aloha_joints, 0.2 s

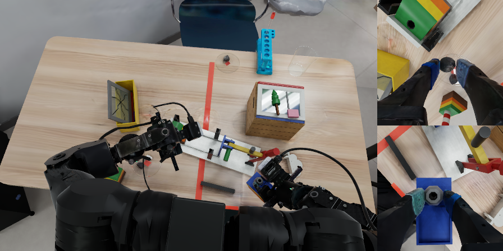R joints -3 79 -57 117 42 -4 -12, 161 -152 116, 36 44 -82, 77 -64 -1, 22. L joints -31 -36 64 105 -29 -4 82, 241 118 101, 22 6 -97, -86 -45 -22, 20. Camera -6 22 863, 38 5 -92, 13 -99 0
[-0.540, -0.635, 1.118, 1.824, -0.505, -0.065, 1.438, 0.22, -0.061, 1.385, -0.994, 2.043, 0.740, -0.071, -0.216, 0.24]

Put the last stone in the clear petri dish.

[-0.499, -0.707, 1.159, 1.839, -0.511, 0.110, 1.403, 0.00, -0.061, 1.385, -0.994, 2.043, 0.740, -0.071, -0.216, 0.00]
